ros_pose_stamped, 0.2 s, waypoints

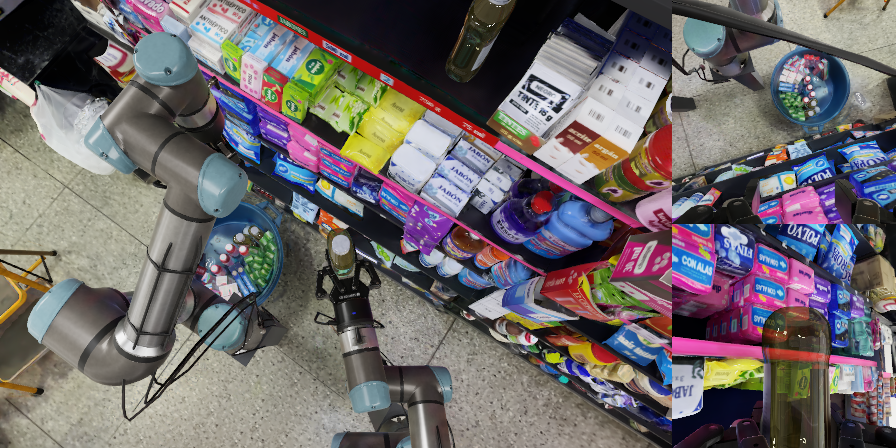R 295 121 1235, 71 68 -18, -70 72 0, 52. L 318 426 1352, 0 0 -100, 28 96 0, 64. Camera 142 32 2189, 20 13 -97, 55 -84 0
right_pose: {position: {x: 0.2954, y: 0.1212, z: 1.2347}, orientation: {x: -0.288, y: 0.711, z: 0.240, w: 0.594}}
right_gripper: {position: 0.0522}
left_pose: {position: {x: 0.3178, y: 0.4259, z: 1.3517}, orientation: {x: 0.144, y: 0.990, z: -0.002, w: 0.000}}
left_gripper: {position: 0.0640}

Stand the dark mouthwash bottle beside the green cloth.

right_pose: {position: {x: 0.2954, y: 0.1212, z: 1.2347}, orientation: {x: -0.289, y: 0.711, z: 0.240, w: 0.594}}
right_gripper: {position: 0.0121}
left_pose: {position: {x: 0.3171, y: 0.4290, z: 1.3505}, orientation: {x: 0.138, y: 0.990, z: -0.001, w: 0.000}}
left_gripper: {position: 0.0644}
